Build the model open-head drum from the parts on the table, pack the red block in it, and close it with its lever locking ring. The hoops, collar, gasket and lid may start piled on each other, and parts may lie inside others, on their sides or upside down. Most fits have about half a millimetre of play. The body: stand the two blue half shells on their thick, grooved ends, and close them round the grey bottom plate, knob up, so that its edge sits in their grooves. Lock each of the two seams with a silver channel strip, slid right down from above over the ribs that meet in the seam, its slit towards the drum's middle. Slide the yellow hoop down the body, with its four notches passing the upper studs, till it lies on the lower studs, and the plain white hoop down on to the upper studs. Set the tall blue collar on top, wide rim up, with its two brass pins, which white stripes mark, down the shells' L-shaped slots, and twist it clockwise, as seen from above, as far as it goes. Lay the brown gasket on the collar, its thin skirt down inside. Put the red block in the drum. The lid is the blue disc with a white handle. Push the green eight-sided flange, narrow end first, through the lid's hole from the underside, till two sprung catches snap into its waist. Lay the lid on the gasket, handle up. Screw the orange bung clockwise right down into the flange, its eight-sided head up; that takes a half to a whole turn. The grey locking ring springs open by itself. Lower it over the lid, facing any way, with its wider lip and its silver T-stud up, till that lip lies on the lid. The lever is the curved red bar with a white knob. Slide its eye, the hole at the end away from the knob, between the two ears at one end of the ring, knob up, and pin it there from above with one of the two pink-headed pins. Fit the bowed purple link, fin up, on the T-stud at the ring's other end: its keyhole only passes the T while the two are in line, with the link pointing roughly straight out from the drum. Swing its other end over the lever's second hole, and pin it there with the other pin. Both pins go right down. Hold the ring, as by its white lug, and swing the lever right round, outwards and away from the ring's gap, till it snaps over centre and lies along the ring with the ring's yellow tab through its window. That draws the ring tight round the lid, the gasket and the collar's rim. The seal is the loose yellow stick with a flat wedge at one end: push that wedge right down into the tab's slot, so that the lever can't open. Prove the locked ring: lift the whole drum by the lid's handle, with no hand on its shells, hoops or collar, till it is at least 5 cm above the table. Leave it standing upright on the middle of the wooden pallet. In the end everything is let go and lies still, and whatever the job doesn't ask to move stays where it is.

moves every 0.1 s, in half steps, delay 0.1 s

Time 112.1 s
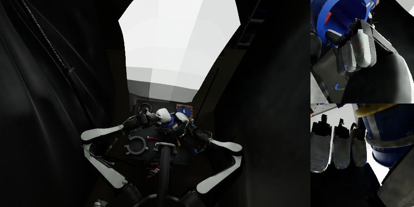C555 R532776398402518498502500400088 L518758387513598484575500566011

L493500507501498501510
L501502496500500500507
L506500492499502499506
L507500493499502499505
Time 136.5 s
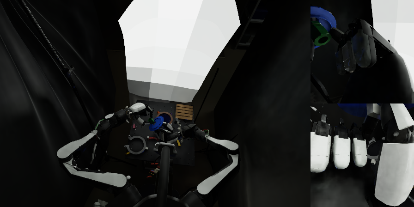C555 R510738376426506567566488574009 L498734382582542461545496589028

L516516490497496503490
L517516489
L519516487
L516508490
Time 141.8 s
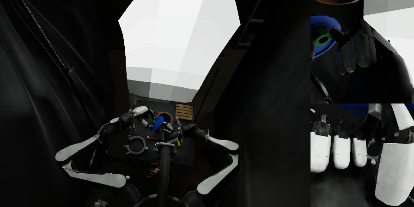C555 R511737376427506568567488573009 L502737380585542469530510595027

L511512494
R496500499 L499502501
R496500499 L493492504501502501490
R497500497 L487490507504500499490
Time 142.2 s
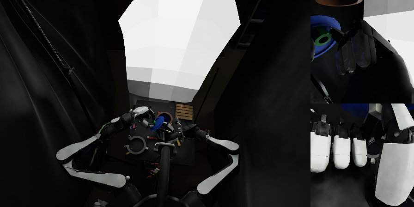C555 R511738377427507568567489573009 L502738380585542469529512595027

L490494504
L496496501
hold
hold
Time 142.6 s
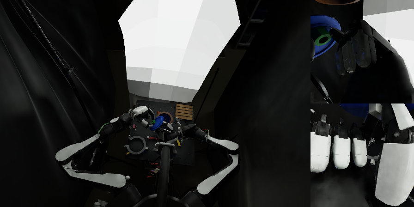C555 R511737377427506568567488573009 L502737380586541469529511595027

L504508496501502504490
L511516492501504507490
L516520490501504507490
L516522490501504507490
L511520492503504506490
R494500500 L509516494504504504490
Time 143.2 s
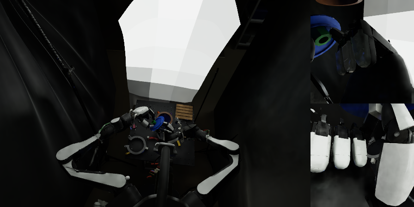C555 R512738376427507568567489573009 L503738380585541469529512595027

R494500500 L499504499504504504490
R496500499 L491492503506504503490
R496500499 L487490504508502500490
L490494504
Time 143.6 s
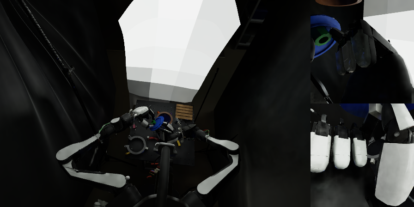C555 R511738377427506568567488573009 L502738380585542469529511595027

L496498501
hold
hold
hold
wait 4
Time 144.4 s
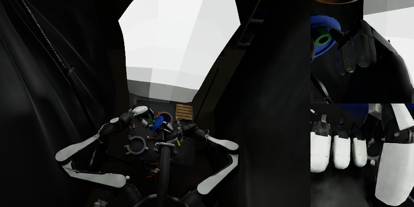C555 R511737377427505568567488573009 L502737380585542469530509595027

L499502499500500500518
L499502499500500500518
L500502500500500500515
L499502501501500501509
R503492506 L497504500500498503507
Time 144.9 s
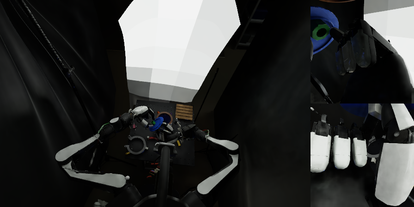C555 R511739376426508567566488574009 L502736380585541469530509595032

R501494504 L497504500500500503505
R501494504 L500502500500500500505
R500496503 L499502501500500500505
L500502500500500500505
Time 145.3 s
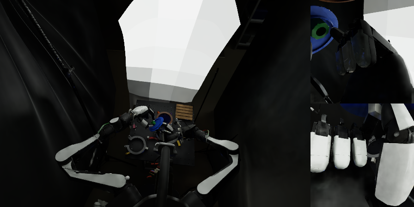C555 R511739376427507567566488574009 L502736380585542469530509595033

hold
hold
hold
R511506494
R524514488
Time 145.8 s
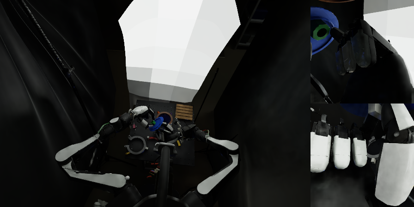C555 R511739376426507567567488574009 L502736380585542469530509595034

R520514489
R513512496
R503504500
R500502500
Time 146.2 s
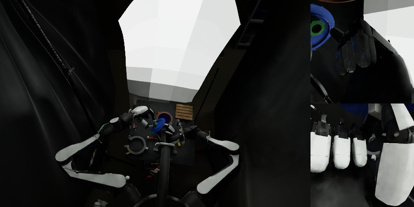C555 R513740374427507567567488574009 L502736380585542469530509595034

L500500500500500500471
L500500500500500500471
L500500500500500500481
L500500500500500500495
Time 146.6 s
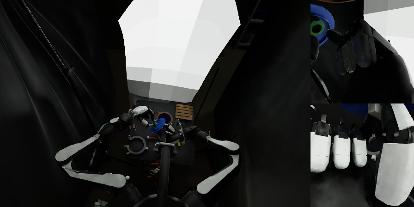C555 R513740374426507567567488574009 L502736380585542469530509595012

hold
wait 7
R489490500500500503496
R477482503
R474478505
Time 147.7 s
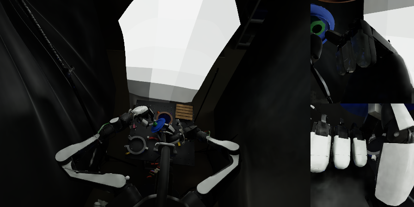C555 R513740375427507568567488574009 L502736380585542469530509595007

R476478507
R483484503
R489486497
R490486496
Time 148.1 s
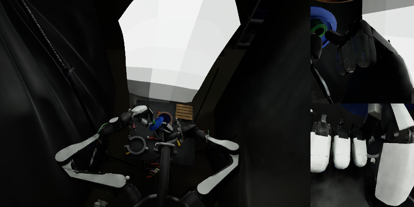C555 R511739376428508568567488573009 L501736381586542470529509595007

R492486497 L503500497
R492486497
R492486497
R493488496
R493488496
R494490497 L503502497
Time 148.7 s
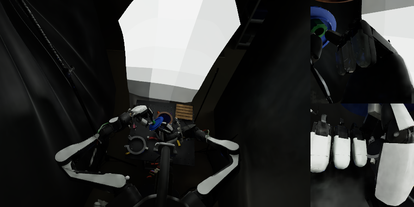C555 R510739376428508569568488573008 L501736381586541470528509595007

R496490496
R496492496 L503502497
R496492496 L503502497
R497494497 L504502496
R497494497 L504502496
R517486492517492497496 L504502496501502501540
R538478485535486493496 L504502496501502501540
R548470481552478491496 L504504496500502503540
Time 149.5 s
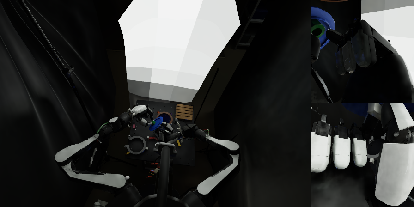C555 R511737375425504566564481574008 L501735381587540470529509595019

R551466489562480489496 L501508499501500504540
R544468496565482489496 L474496517506496503534
R538472502565482489496 L453478529509492497524
R531494509564484485496 L436470546510482496515
